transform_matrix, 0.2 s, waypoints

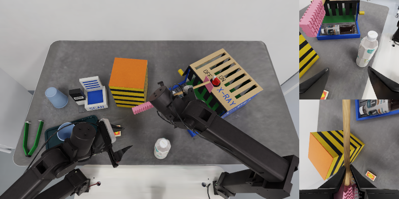R 289 -31 282, 60 22 -77, -70 -32 -64, 9. L 154 100 240, 36 -70 -61, -89 -46 0, 69. Camera 2 8 893, 43 1 -90, 2 -100 0
right matrix: 0.385 -0.701 0.600 0.289 -0.922 -0.322 0.215 -0.031 0.043 -0.636 -0.770 0.282; gripper: 0.009
left matrix: 0.283 -0.890 0.359 0.154 -0.544 -0.457 -0.704 0.100 0.790 0.004 -0.613 0.240; gripper: 0.069

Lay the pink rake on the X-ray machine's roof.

right matrix: 0.329 -0.719 0.613 0.302 -0.943 -0.290 0.166 -0.057 0.058 -0.632 -0.773 0.288; gripper: 0.000
left matrix: 0.276 -0.890 0.362 0.148 -0.522 -0.455 -0.721 0.083 0.807 0.010 -0.591 0.225; gripper: 0.072
